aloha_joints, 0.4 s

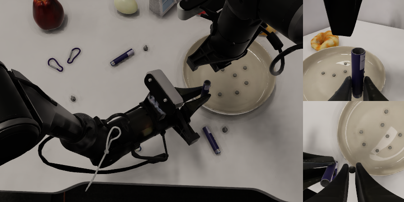R joints 35 104 -83 0 65 -2, 321 -93 166, 9 7 -99, 58 -82 -1, 7. L joints -56 119 -39 1 -63 2, 281 -70 106, 57 -78 -24, -81 -59 0, 11. Camera -9 -8 715, 41 5 -91, 7 -100 -2
[-0.970, 2.082, -0.683, 0.022, -1.103, 0.040, 0.11, 0.606, 1.814, -1.444, -0.004, 1.138, -0.027, 0.07]

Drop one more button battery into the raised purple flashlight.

[-0.970, 2.082, -0.683, 0.022, -1.103, 0.040, 0.00, 0.664, 1.724, -1.353, -0.020, 1.135, 0.044, 0.00]
